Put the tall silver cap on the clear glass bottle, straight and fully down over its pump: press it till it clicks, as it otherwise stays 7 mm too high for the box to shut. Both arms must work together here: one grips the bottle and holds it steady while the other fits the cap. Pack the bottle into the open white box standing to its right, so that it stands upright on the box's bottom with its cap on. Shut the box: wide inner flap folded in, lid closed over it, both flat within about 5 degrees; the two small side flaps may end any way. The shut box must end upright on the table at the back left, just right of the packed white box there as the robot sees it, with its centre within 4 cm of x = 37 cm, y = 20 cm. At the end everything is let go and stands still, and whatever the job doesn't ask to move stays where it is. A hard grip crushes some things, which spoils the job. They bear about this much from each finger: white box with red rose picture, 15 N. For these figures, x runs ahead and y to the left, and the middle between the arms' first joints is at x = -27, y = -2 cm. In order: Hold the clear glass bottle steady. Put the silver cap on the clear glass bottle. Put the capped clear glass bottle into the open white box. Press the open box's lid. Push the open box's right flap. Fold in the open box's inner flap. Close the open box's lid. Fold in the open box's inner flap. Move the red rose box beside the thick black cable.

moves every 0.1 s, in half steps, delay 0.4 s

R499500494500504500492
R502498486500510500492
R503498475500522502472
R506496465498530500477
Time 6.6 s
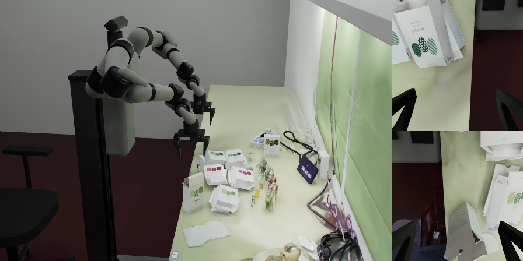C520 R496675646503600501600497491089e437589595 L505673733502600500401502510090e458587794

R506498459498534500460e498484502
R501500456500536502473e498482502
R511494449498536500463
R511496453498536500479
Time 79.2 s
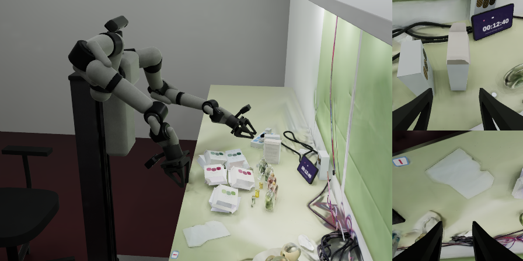C520 R490672582531594488537500593032e413569599 L568687734583547471467500406052e454643784

hold
hold
hold
hold
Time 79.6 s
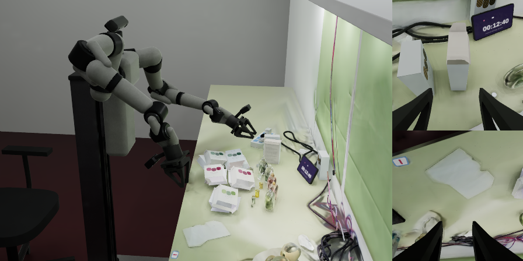C520 R490672582531594488537500593032e413569599 L568687734583547471467500406052e454643784

hold
hold
hold
hold
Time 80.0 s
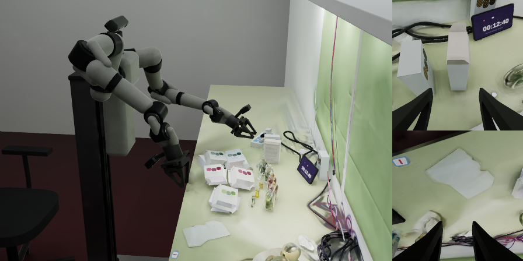C520 R490672582531594488537500593032e413569599 L568687734583547471467500406052e454643784

done
